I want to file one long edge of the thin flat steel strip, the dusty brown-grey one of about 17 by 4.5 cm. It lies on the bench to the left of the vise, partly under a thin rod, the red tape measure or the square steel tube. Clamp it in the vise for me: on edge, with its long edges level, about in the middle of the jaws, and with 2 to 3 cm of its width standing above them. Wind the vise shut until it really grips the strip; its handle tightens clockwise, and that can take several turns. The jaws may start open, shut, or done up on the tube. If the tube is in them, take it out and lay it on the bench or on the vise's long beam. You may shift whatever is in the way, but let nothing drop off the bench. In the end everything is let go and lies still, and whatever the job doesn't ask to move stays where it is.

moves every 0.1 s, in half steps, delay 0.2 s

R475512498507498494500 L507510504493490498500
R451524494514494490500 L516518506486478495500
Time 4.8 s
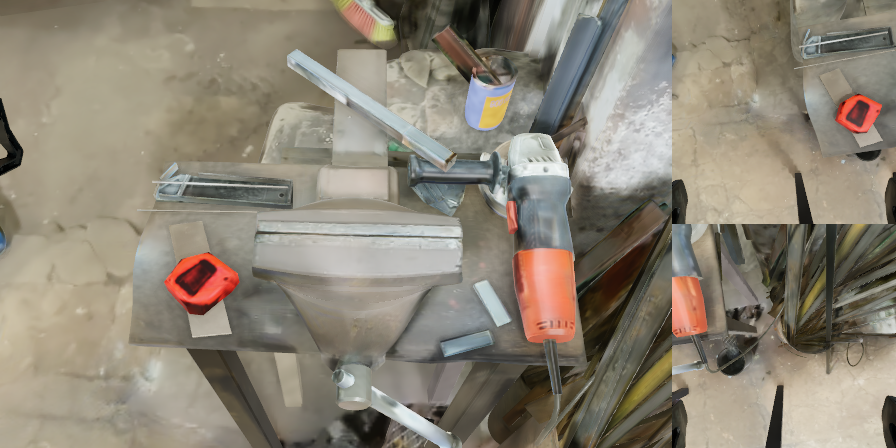C557 R598607302507589545598503480098 L423602335508586550598501482098

R406542489526490481494 L528534514475458490500
R383542486541492473494 L539546515466440486500
R372542493552494468493 L539548517461428485500
R381540503558502469500 L536550512459420486500
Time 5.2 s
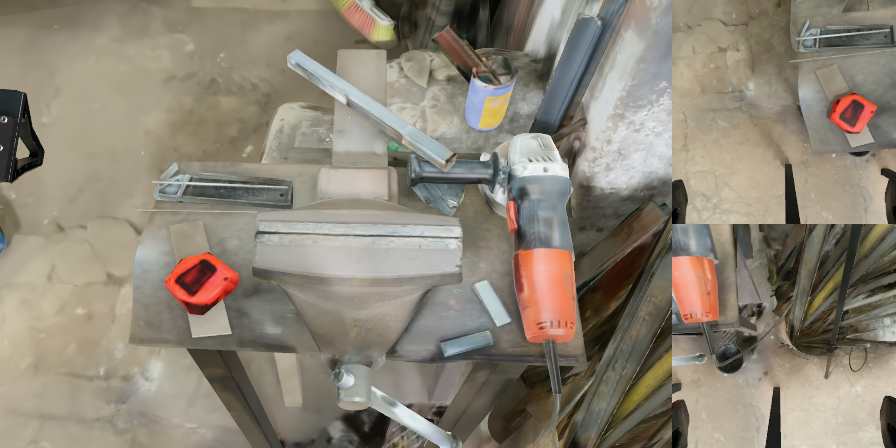C557 R582616298506586550600497493094 L428607337506591541600496495098

R390538513561512470493 L535554508462420487500
R393536517563518472495 L538558503462422489500
R404544518566520475493 L541566500467428490500
R412550518567520479495 L544572501469434491500
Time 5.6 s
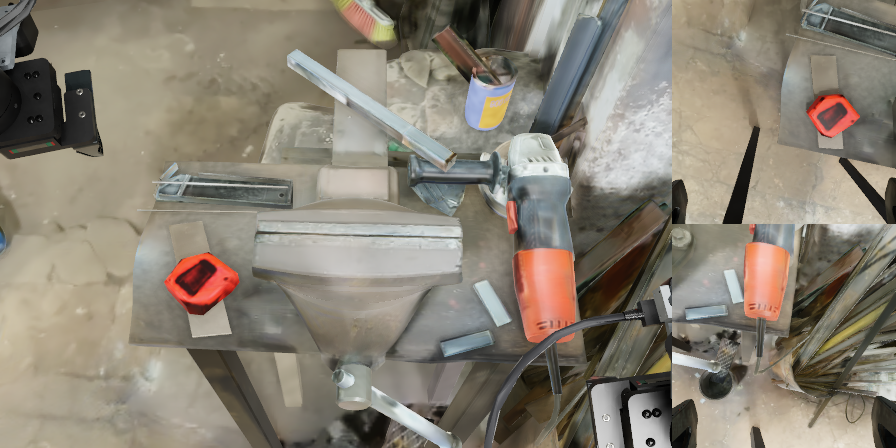C557 R556627294509572568597479509086 L435617341501597523595492530098

R431566520564518486491 L547582498473444492500
R441574521564512490494 L551596497473450492500
R456592523559508496491 L558608500477458491500
R462606522555502496493 L561612503482462492500
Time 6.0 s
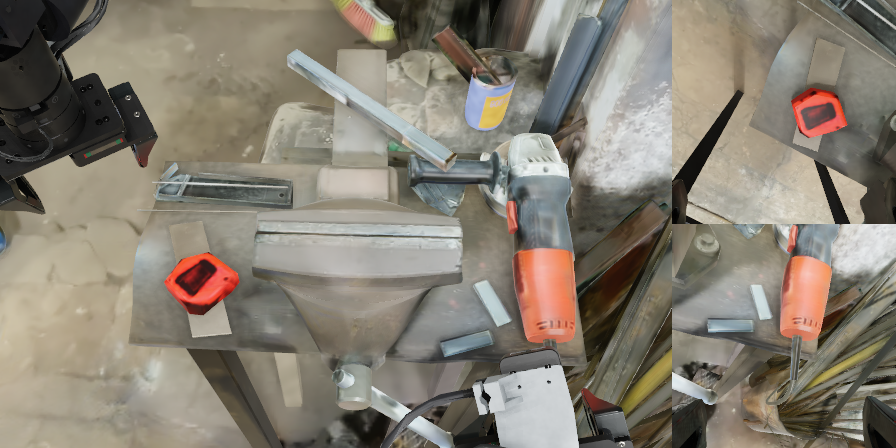C557 R542645294520553582592460504076 L442630342500600509583495555098

R465616523551500499490 L563612505486468493500
R460618522550496502493 L564610507486470493500
R454616522549494504490 L556596509488474493500
R448616523549492508493 L547584507490476494500
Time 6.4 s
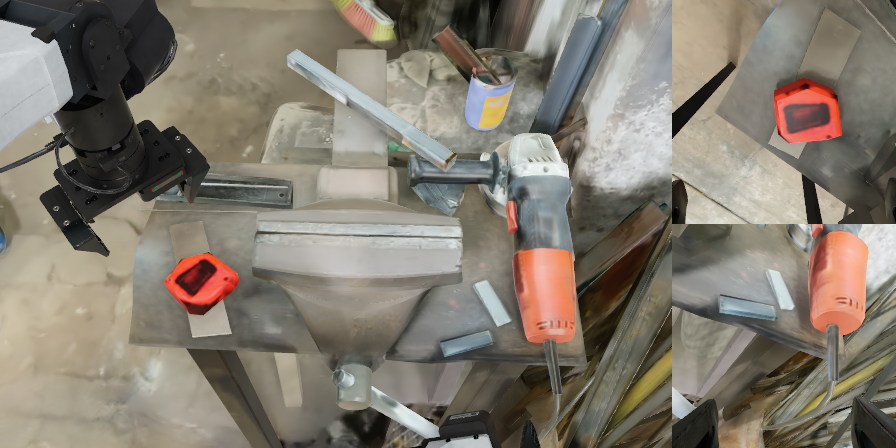C557 R539673295522535591584446500063 L453650343502600500573498568098

R441624527546494511494 L533560502493480496500
R439638530542494510500 L524542498493486496500
R440626532534498514500 L513524495493490498500
R442606531529500517500 L506518490492494500500
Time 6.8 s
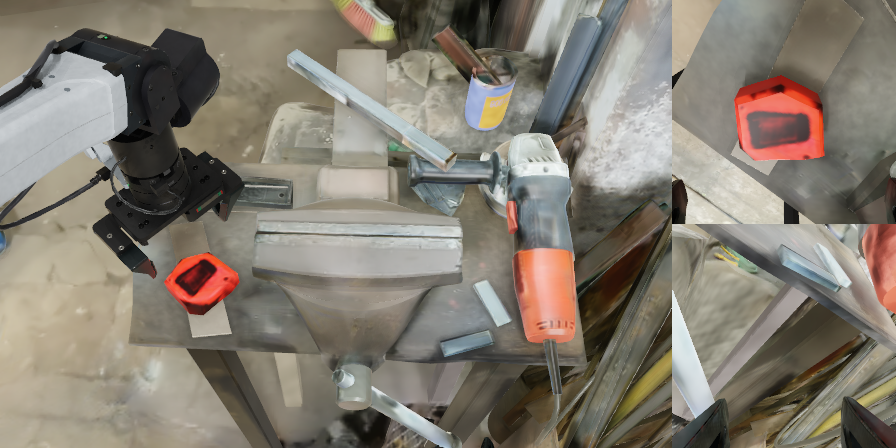C557 R534691298519525595581442499056 L458658344504600500568497573098

R462550522523502519500 L500514485490496501500
R481484513519504518500 L500514484490498502500
R492464508514506515500 L499514482488498503500
R503474503510506508500 L498514482488498503500
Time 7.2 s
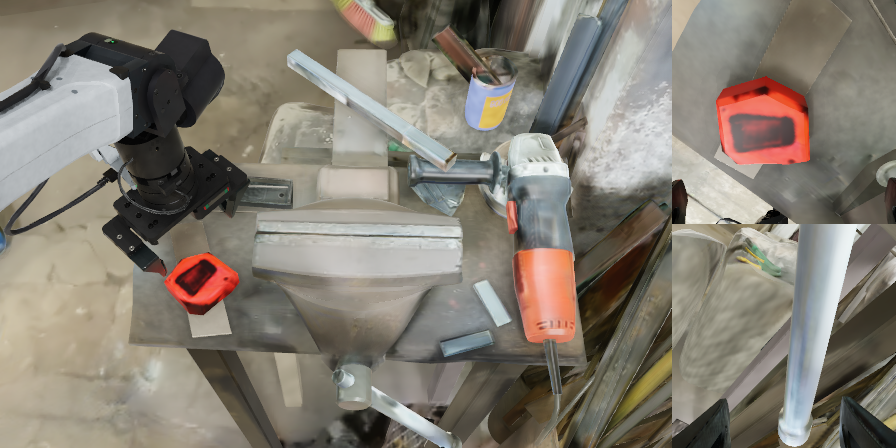C557 R526708301514518597584446498056 L459658345506600501567496574098

R506482500507506502500 L498512482490498502500
R506482500507506502500 L498506484492500502500
R506486500504506501500 L497500486
R504490501 L498498492
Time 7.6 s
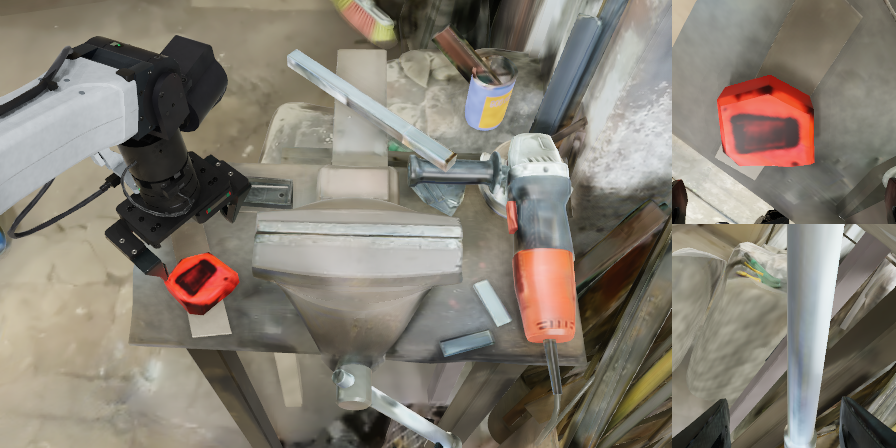C557 R525706301515516598586449495056 L459660344505600498566499575098

R502494501 L499498496
hold
hold
hold
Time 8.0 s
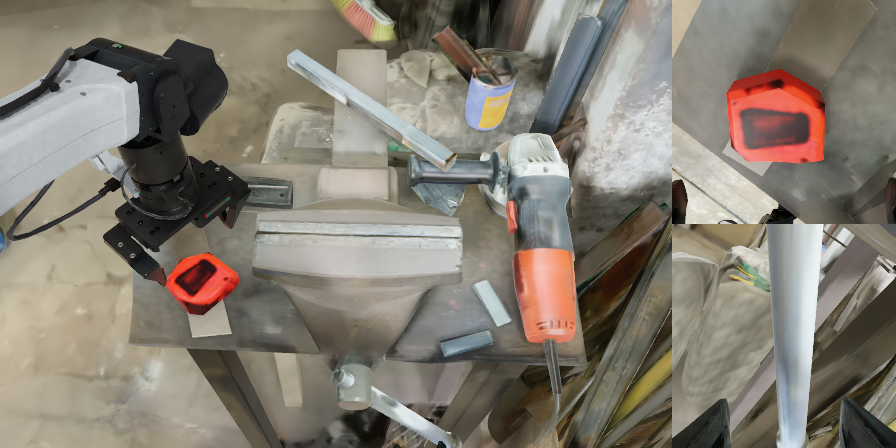C557 R526704301517514598586449493056 L458660343504600496566500575098

hold
hold
R502500518500508500500 L498514499
R502500534500516500500 L497530497
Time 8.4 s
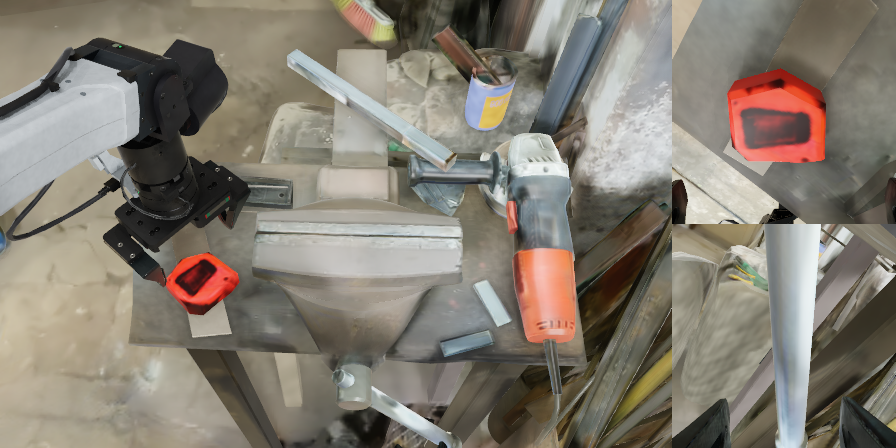C557 R526704301517514598586449493056 L458660343504600496566500575098

R501500553500522500500 L497546497
R499502560500524500500 L499552504
R502504539499516496500 L503552512507502496500
R504506516499508494500 L504552516507502496500
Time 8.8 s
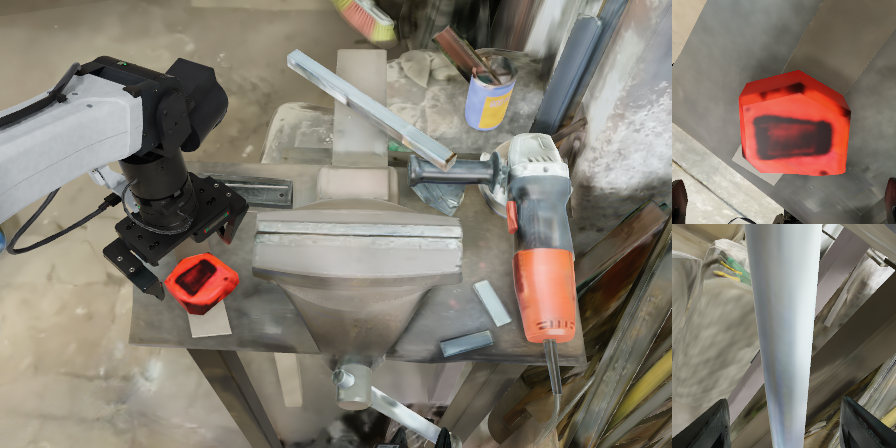C557 R527704309527514595585451483056 L457666340503600493566503575098

R502506500497502495500 L505546519507502496500
R497504497 L505542519506500499500
R496502499500498498460 L504534517506502499500
R494500500500498500460 L504530516506502499500
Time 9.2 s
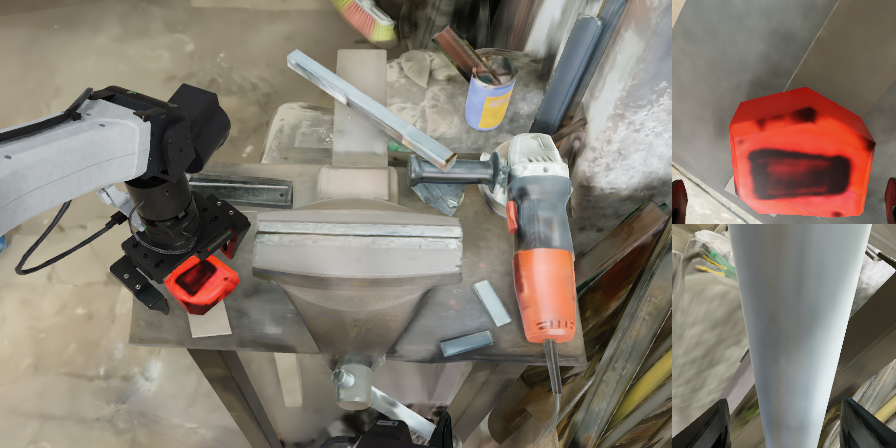C557 R529705311532515594583449480056 L457673340504600494566502575098

R506466499495494479464 L503520512
R518432498488490460478 L502512510
R516400500483486440478 L501508510
R513384501480484429478 L500506508
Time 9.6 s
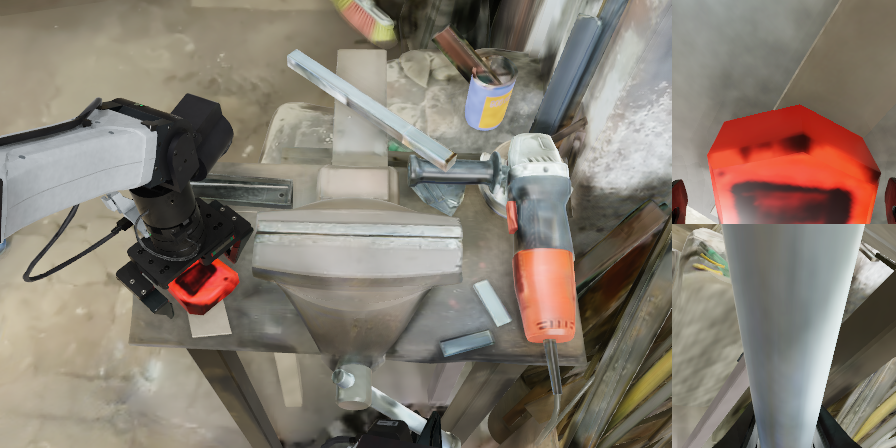C557 R530700311532514594579441483024 L458676341504600495566501575098

R498388500481482424490 L500506506
R488394501480480422490 L500506506
R473402501480478420490 L500506506502500500460
R459406502482474420490 L499504504502500500460
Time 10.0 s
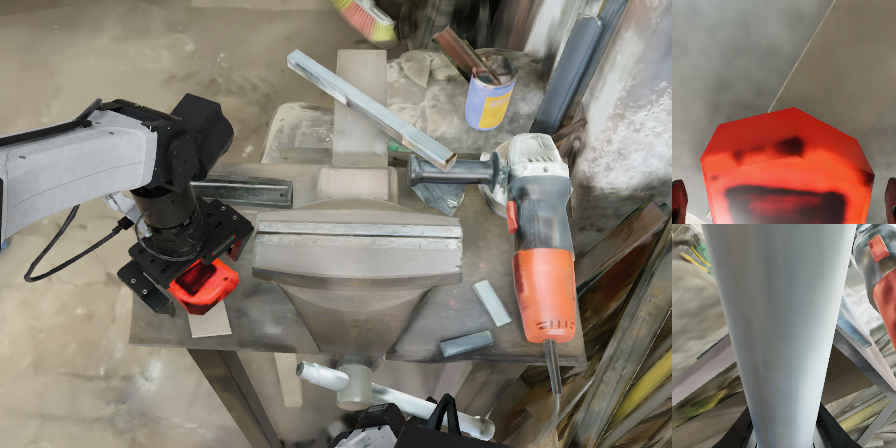C557 R531686311529514595559419493024 L458676341505600496566500575098

R433406503486472419490 L499504502500500500460
R406408505488466419490 L498502500500500500460
R500500500500500500490 L500500500
R500500500500500500490
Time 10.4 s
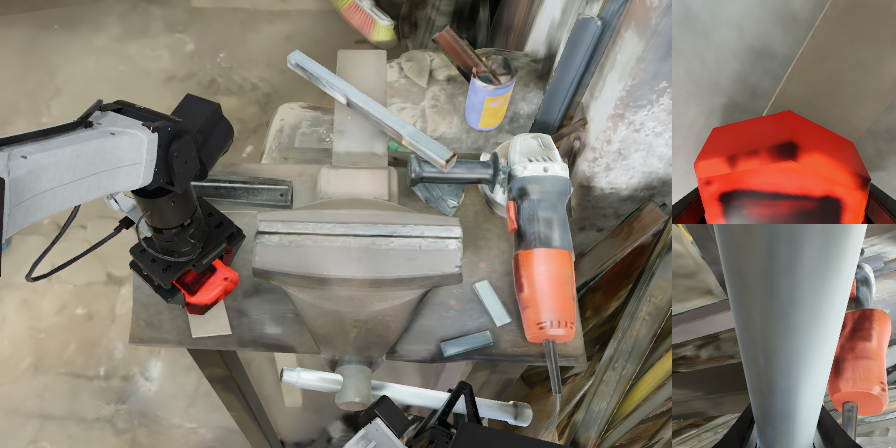C557 R535678311530514594533406503024 L458677342505600496566500575068

R494508501502498510490 L500500500500500500514
R494508500502498508490
R494506500502498508490 L500500500500500500496
R494508500502498508490 L500498500500500500487
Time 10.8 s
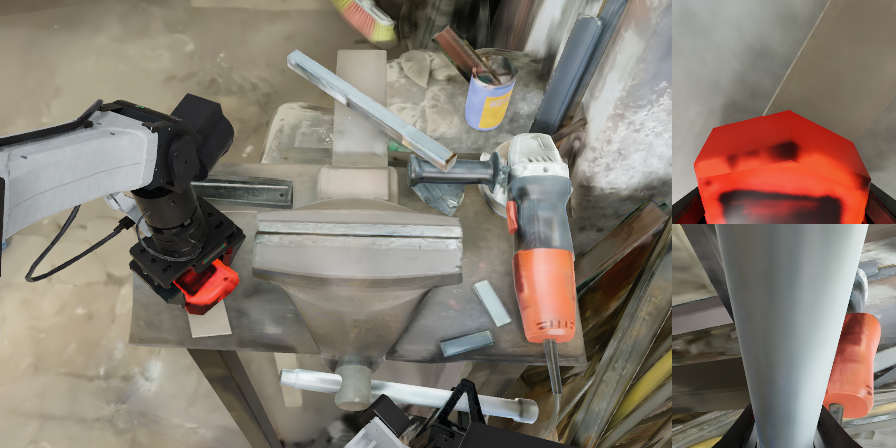C557 R535677311530513594529404504024 L458677342505600496566500575080

R494508500502498508490 L500498500500500500493
R494508500502498508490
R494506500502498508490
R494506500502498508514 L500498500500500500460
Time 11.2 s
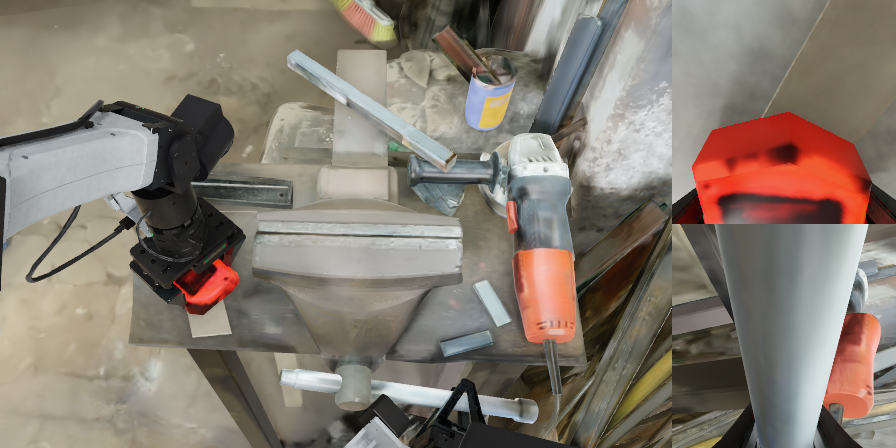C557 R535677311530513594529404504024 L458677342505600496566500575069

R494506500501498506509 L500498500500500500460
R494504500501498504508 L500498500500500500460
hold
R501500504497500495500
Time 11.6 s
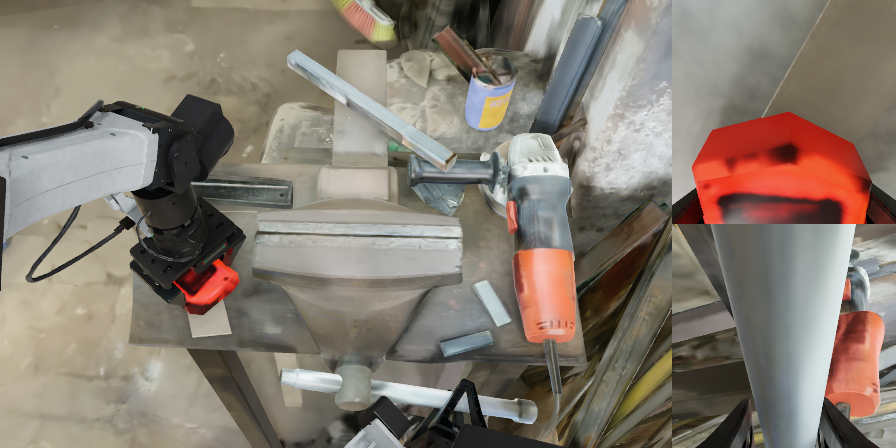C557 R534678311529513595535406502033 L458677342505600496566500575069

R503500503497500495500
R509502502486486495500 L500490500
R513506503477472498500 L500480500
R517506502471464499500 L500456500
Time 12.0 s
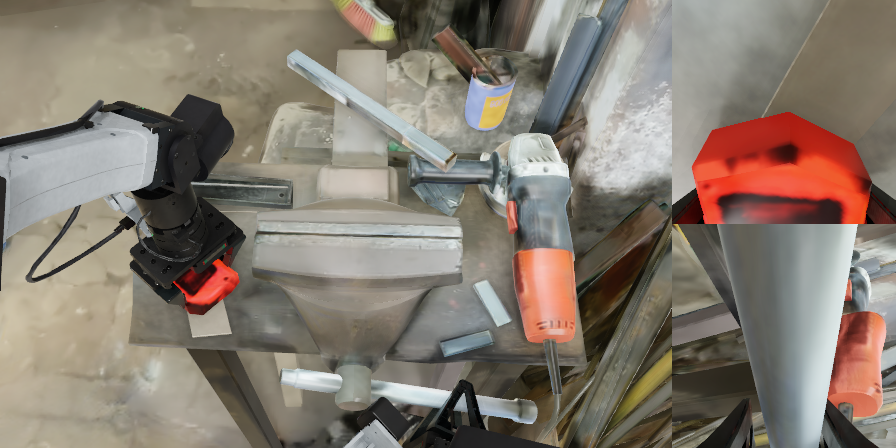C557 R534678311528514595535406503033 L458677342505600496566500575069

R513506503470460503500 L500434500
R495500505481468505500 L510420514502494500490
R484496504491478504500 L518414524506486499490
R480496503497486503468 L540434544506478499490
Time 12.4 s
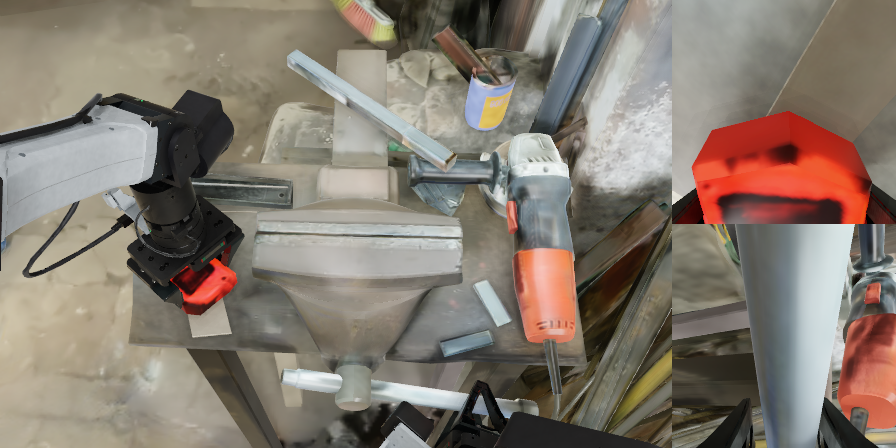C557 R539680310515528595532408523033 L458673341504600494566502575069

R488492501499492502468 L558460558504470499490
R492494500498494500478 L568490563498474500490
R492494500498494500478 L565510562496478501490
R479480499500488492478 L548520544496482501490
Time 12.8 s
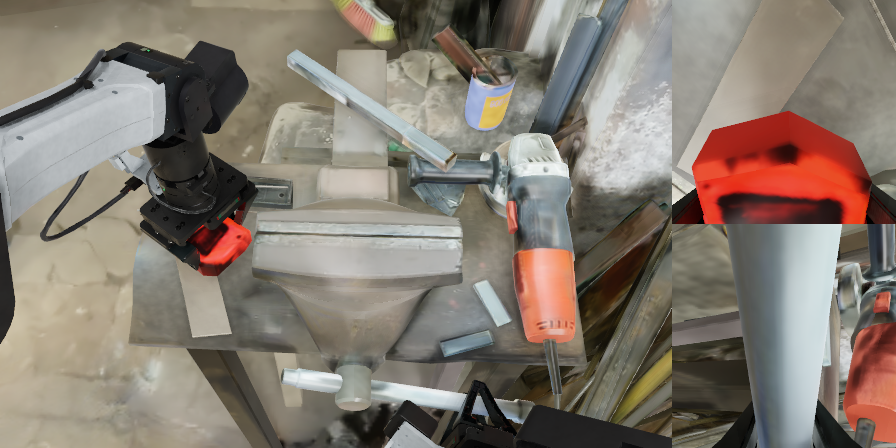C557 R539680311512529595532408524024 L466665352506600499559498580069

R467464500504484483490 L534518530498486500490
R451450502508480473490 L518518514498488500490
R436442502510478467490 L510522508500492500490
R424440503513478462490 L507516504502494500490
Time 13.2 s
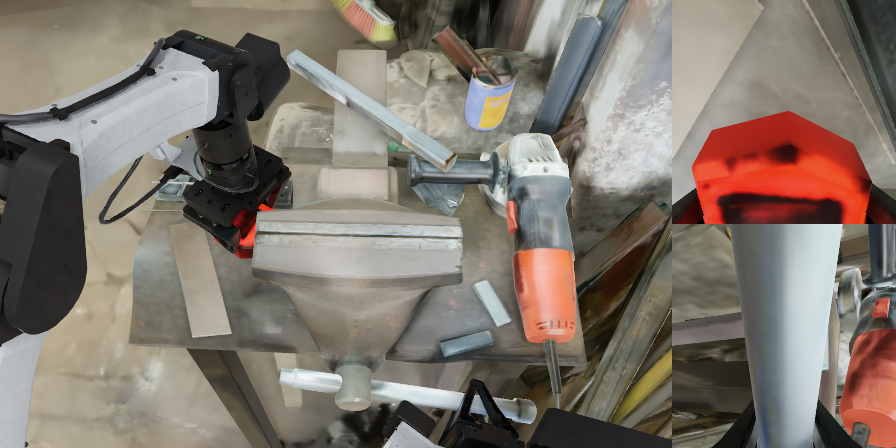C557 R537678311510530595527407526024 L472671357504600496555501584069

R420442504515478455490 L508512506
R422448503515480453490 L505510505
R429454504514482451490 L505506505
R439464503513484455490 L505504503
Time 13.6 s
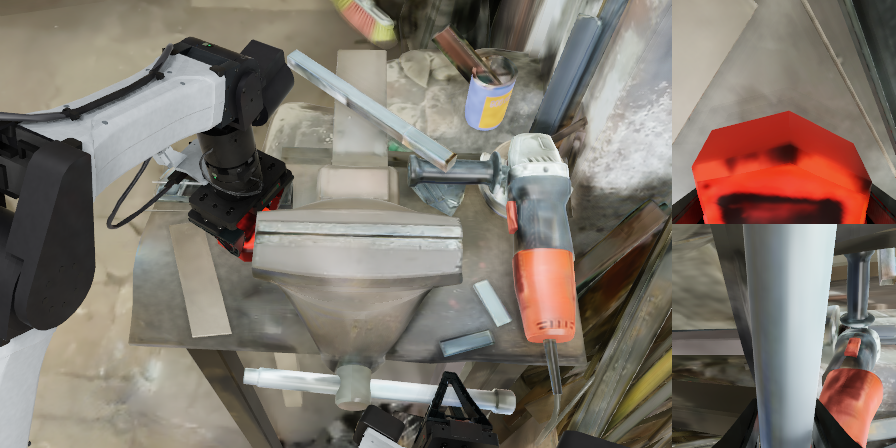C557 R527671311505524597512403523024 L472673358504600497554501584069

R447470503510486458490 L504504501
R459480502508488467490 L504504501
R468486502506490476490 L504504501
R473490501505492480490 L504502501
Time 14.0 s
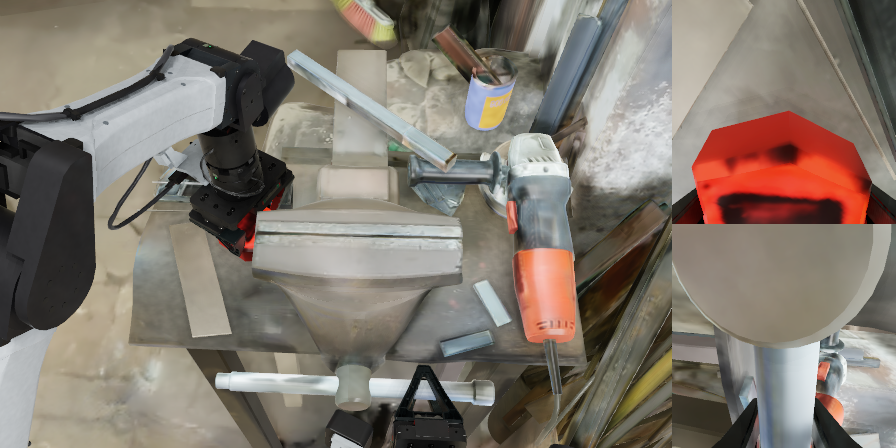C557 R522668312504520598500402520024 L472673358505600497553500585069

R476492502504492484490
R480502501505496503540
R485510500505500521540
R490508478504500548537
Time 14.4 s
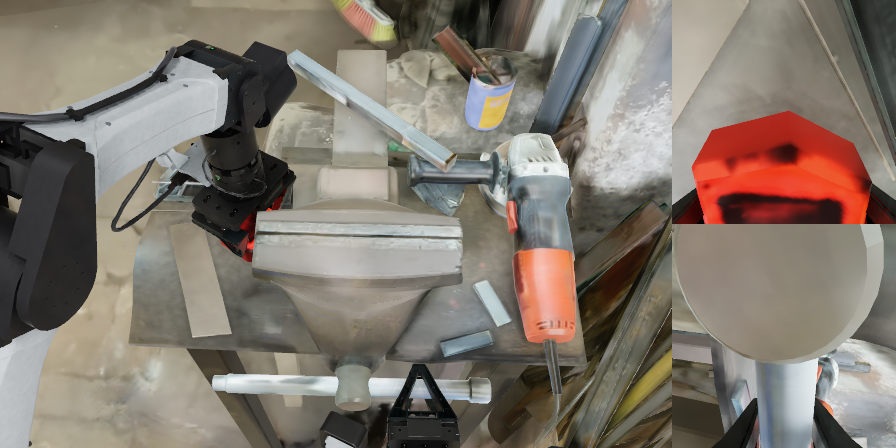C557 R521668312503519598496402519031 L473674358505600497553500585069

R506506459501502568508
R513504443499508603500
R516502442499516634500
R522496464499530661500
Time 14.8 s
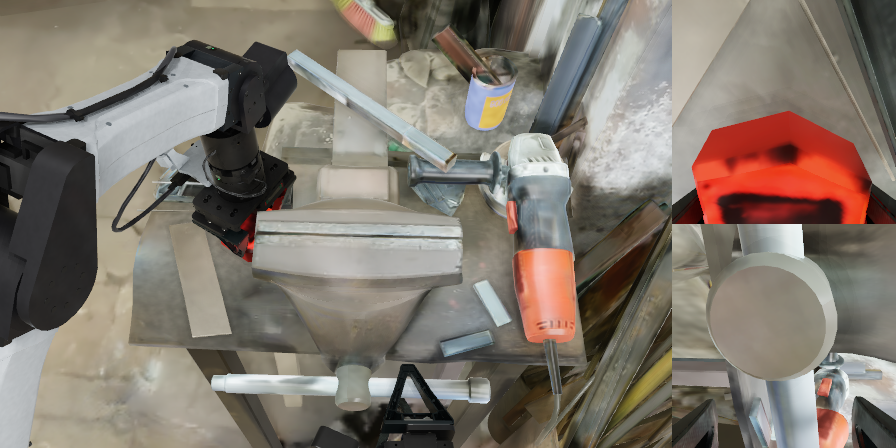C557 R517669306493519598519404520068 L473674358505600497552500585069

R533496483500544673500
R543500497499550676500
R545502499499552678500
R541502498504550680500
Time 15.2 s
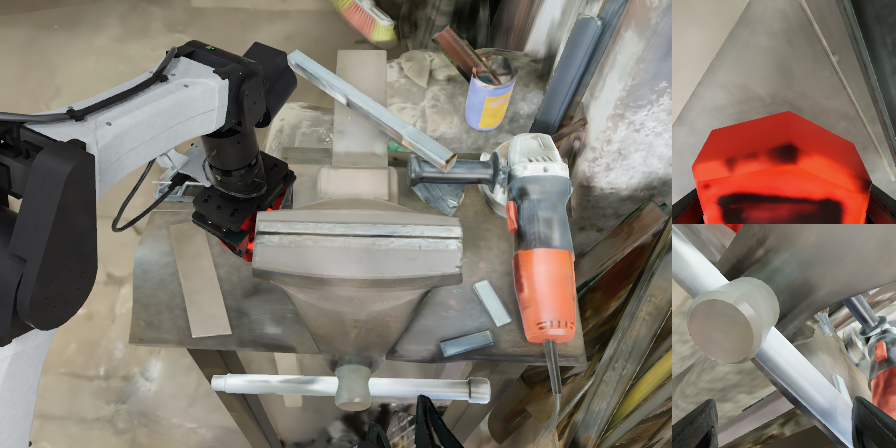C557 R517669301491515598581444516068 L473674358505600497552500585069

R539502498507548682500
R539506498507544684500
R541506498505540684500
R541504498506536686507
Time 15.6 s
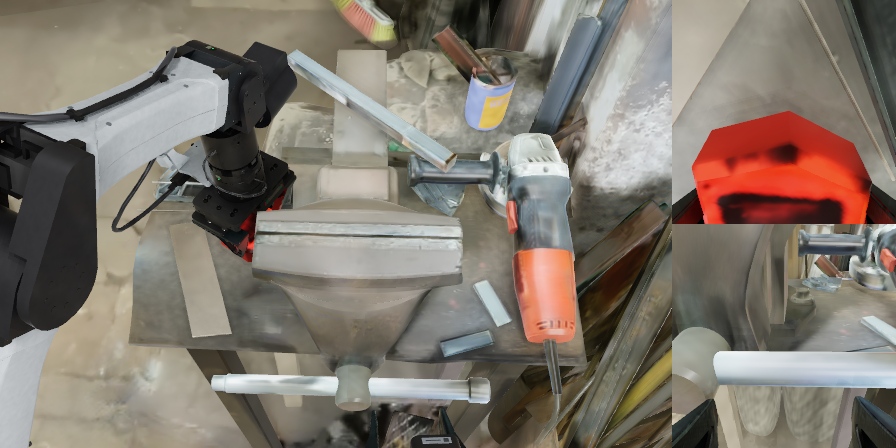C557 R519669301498512599598522500068 L473674358505600497552500585069

R542506496506534686507
R541508498505530643500
R540508502504528598500
R536510503502522555500
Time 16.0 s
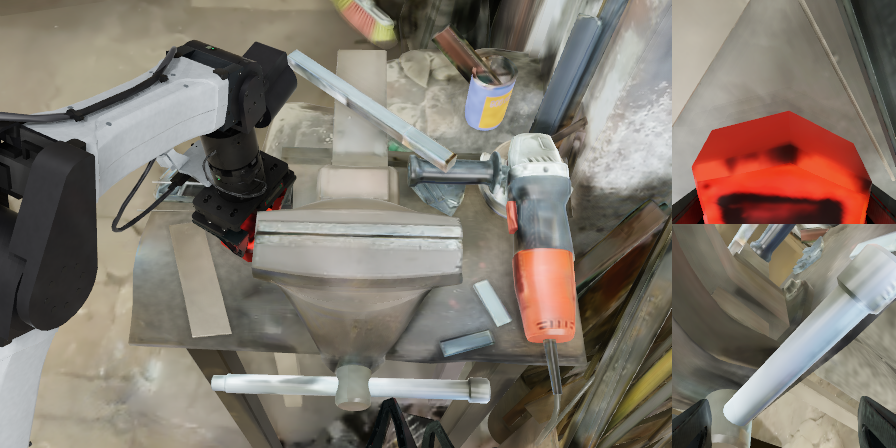C557 R520668301499511599549586491074 L473674358505600497552500585069

R535510501501518527500
R533510500501516510500
R533510500500516502500
R533512500500514498500
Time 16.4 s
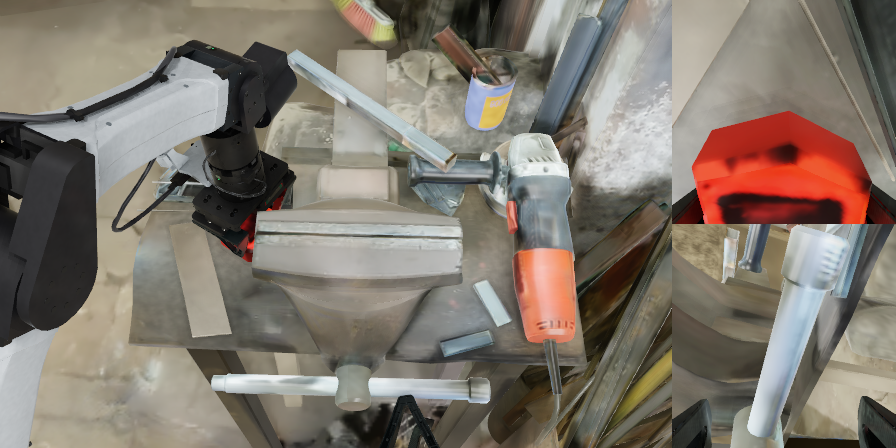C557 R520668301500511599526596490074 L473674358505600497552500585069

R533512500499514496500
R529512501499512494500
R523510500498510492500
R515508500499506494500
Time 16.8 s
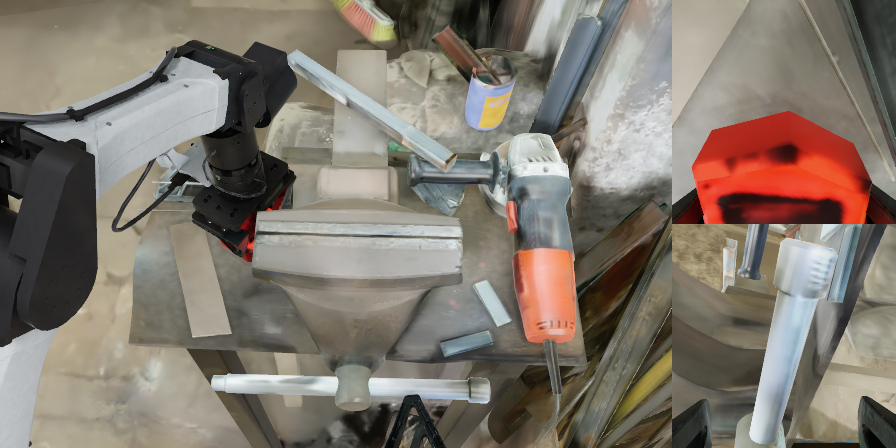C557 R522668301504510599524597489074 L473674358505600497552500585068

R506506499
R502504500
hold
hold
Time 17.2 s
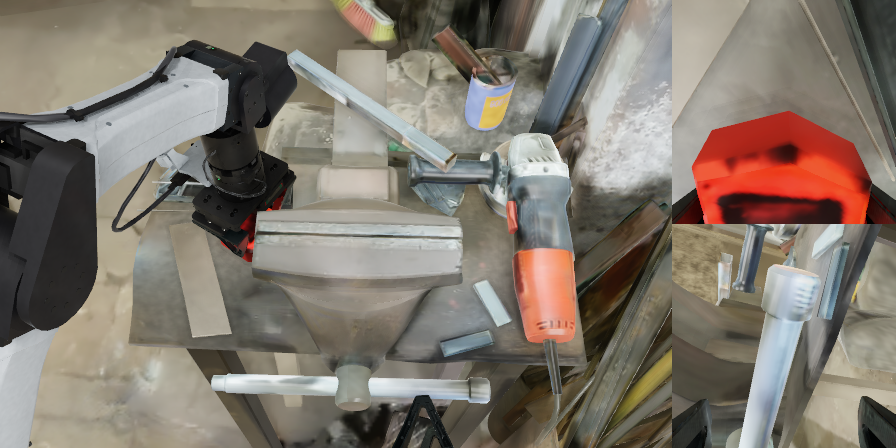C557 R524669301507511599526596488074 L473674358505600497552500585068

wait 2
R500496523501510512500 L500508500
R503494547502520526500 L500518498
R501494562505526538500 L500524498
R499492560509526543500 L499530496
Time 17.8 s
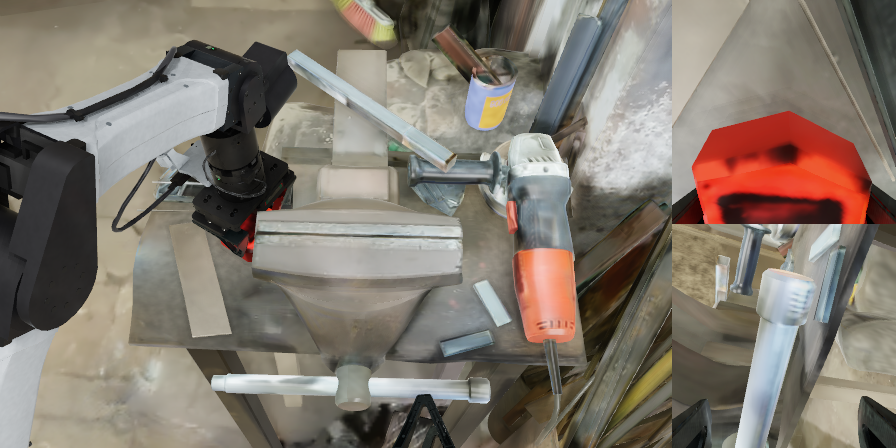C557 R525670304511511599522597487074 L473674358505600497552500585068

R494494534506516532460 L497524497
R496498516503508520460 L497518497
R499502502500502508460 L500510498
R496496501501500506465 L497510497
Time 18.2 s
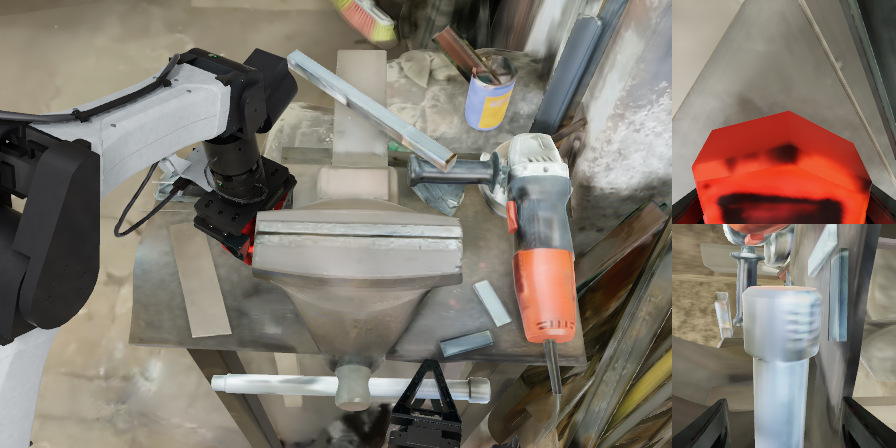C557 R526669311520511597504599488036 L473676358505600497552500585068

R496498499500498502474 L497510495
R496502499498498499477 L497508497
R496502499498498500477 L497506497
R498502499498498499477
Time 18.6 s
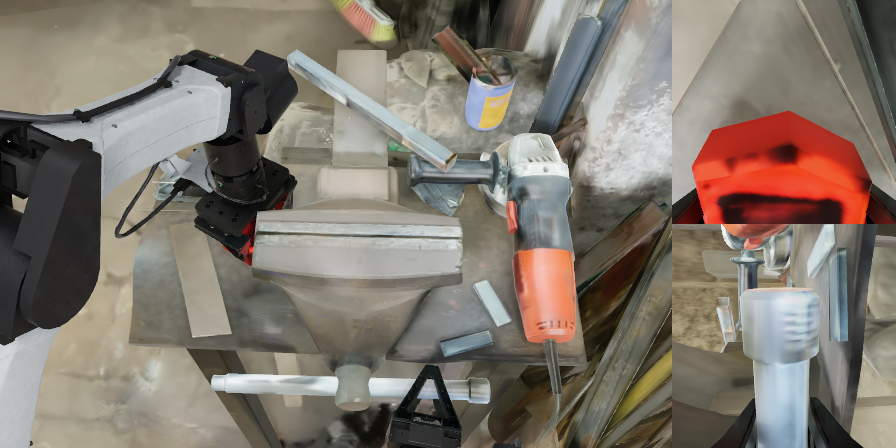C557 R526668311521510597501599489025 L473677358505600497552500585068

hold
hold
R500474500494494467490 L500500498500500498515
R502448500485490434490 L500500500500500498515
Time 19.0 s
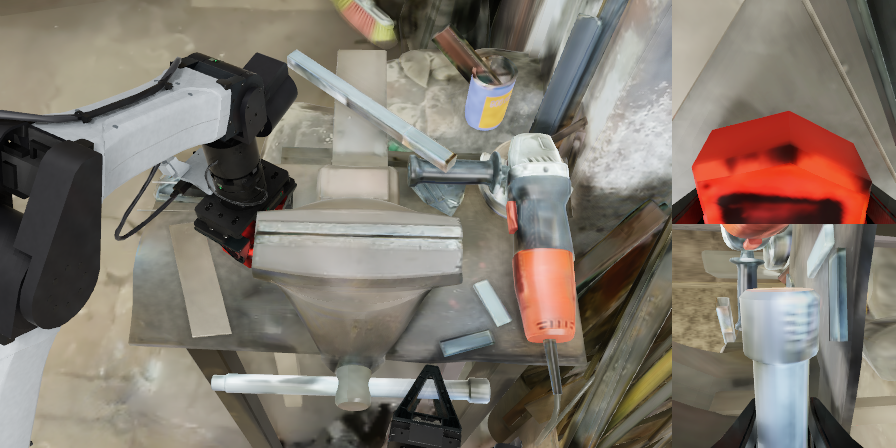C557 R526669311521511597501599489025 L473677358505600497552500585068

R496420499481482400490 L502488500500500498514
R489404499478478380490 L502474500
R471396501483472374490 L502450500
R453396503484466372490 L502426500
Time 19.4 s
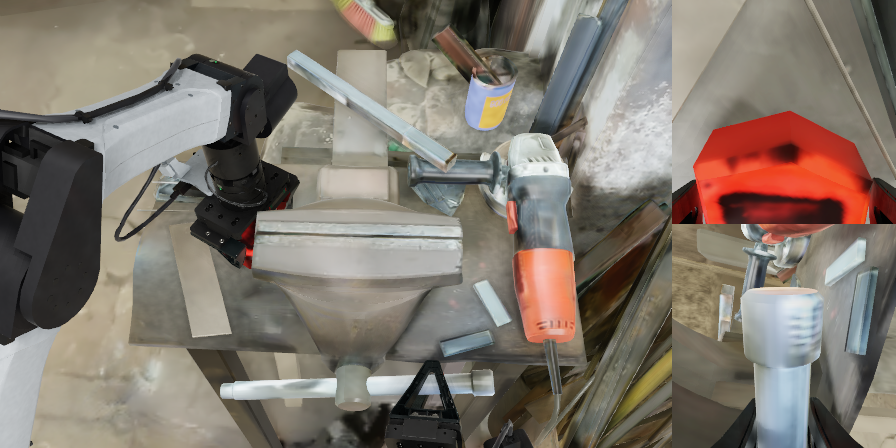C557 R527661311520512597534592482025 L473678358504600497552500585082

R425406505485460368490 L485414500504512501500
R398416505486454363490 L467414494507524504500
R374438507485448357490 L439424480513546509488
R363452506486446353490 L416430478519562512488
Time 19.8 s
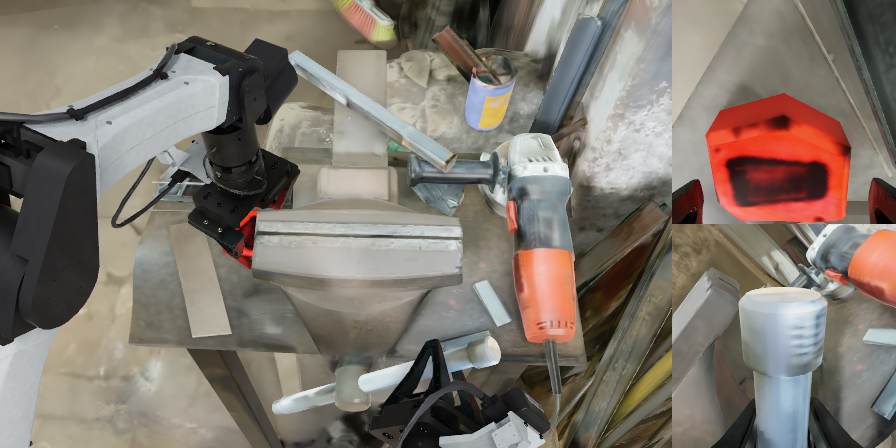C557 R523647311517509598576562481025 L472671357504600496556501583082

R355476506487448351490 L414448460524572515490
R349498505488448346490 L429460456529578515500
R351532505490452344490 L457470459530574513500
R359552505490456344490 L474474471530566511500
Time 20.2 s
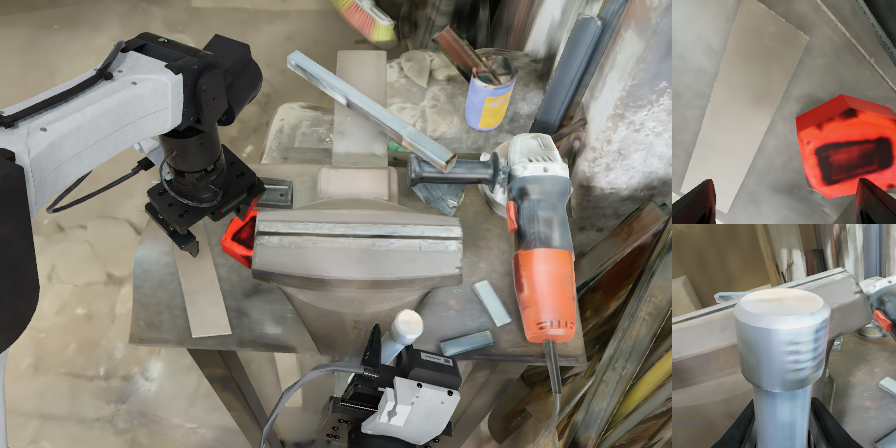C557 R508640312510507599599511489025 L459665349497600502578501563068

R377572502490464348490 L491476490526552506500
R393580502491468352490 L498478499522538505500
R416586501492474354490 L501480510517524502500
R430590499491478356490 L501482512513514501500
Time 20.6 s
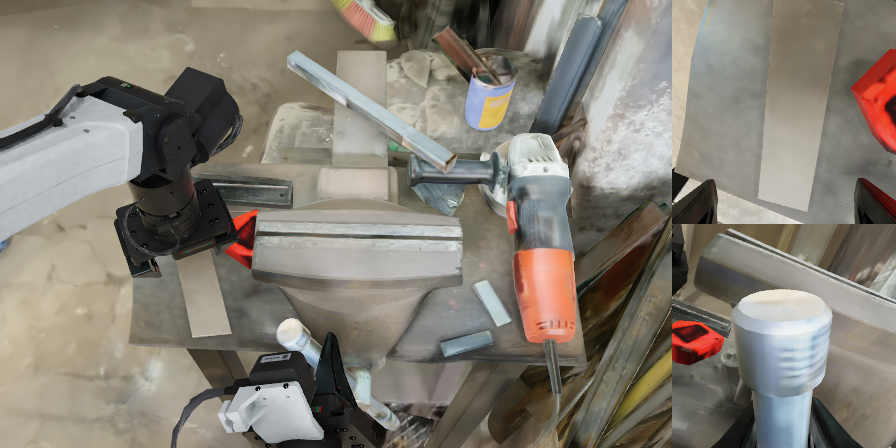C557 R493649313507509599585448499024 L456663342494599511592501539068

R448590499490480360490 L503482512510508499500
R462594497488480361490 L502482510510504498500
R475598498485480359490 L502482508510502498500
R483602498484480354490 L502482508508502498500
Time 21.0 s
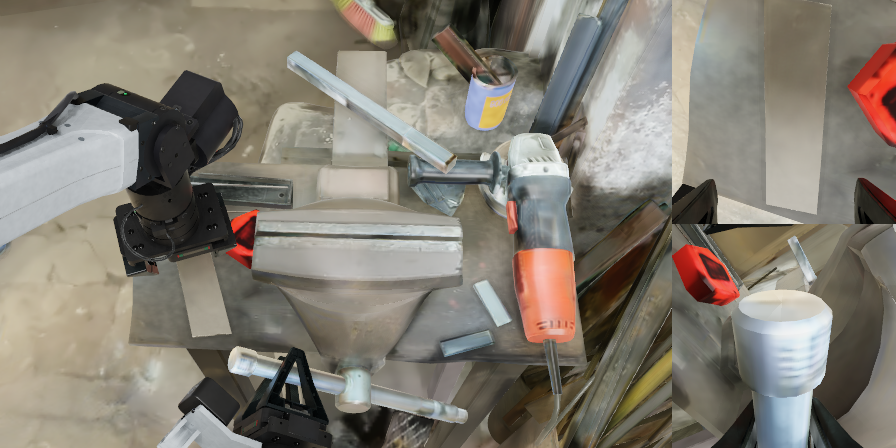C557 R488660313510508599543410503024 L455663343494599513594501535068

R487582497485482384490 L501484506508502498500
R491562496487484417490 L501488504
R493544498488486445490 L501494504
R493536498491488457490
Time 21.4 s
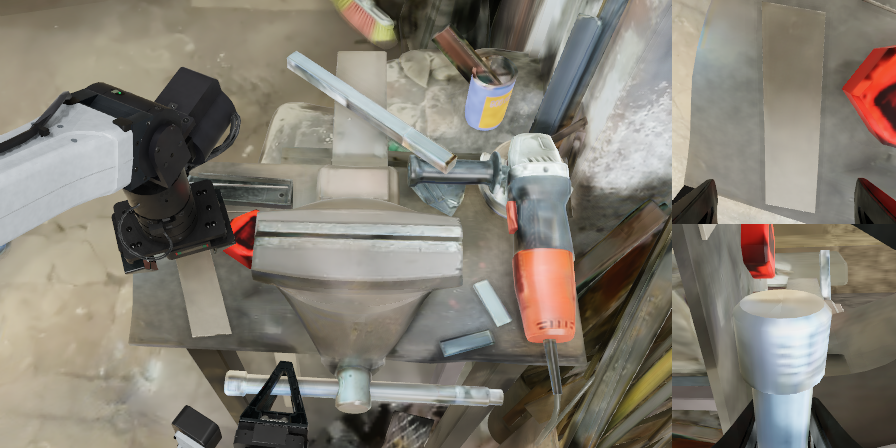C557 R486668313510508599499400508024 L456661344495599516594499534068

R487518497493490489540
R483500498496494517540
R486492477497492546537
R489470457504496580508
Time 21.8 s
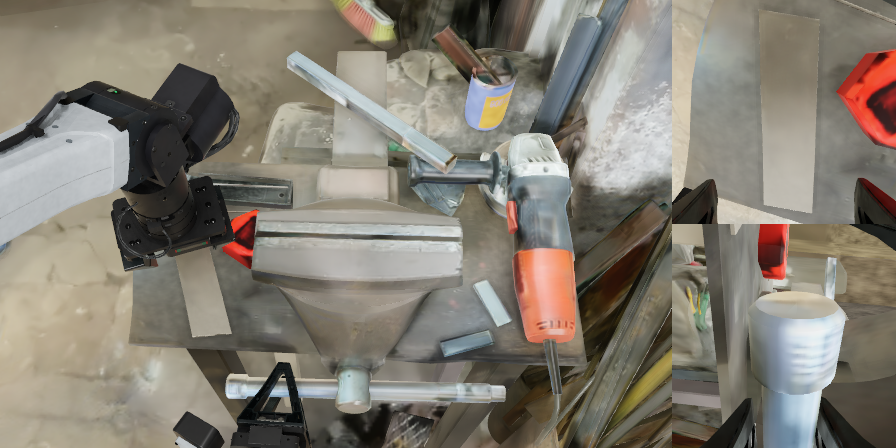C557 R486672313507511599490401512061 L456661344495598517594499534068

R504444441508498620500
R513420439508502655500
R537404460508512679500
R553394482508522696500
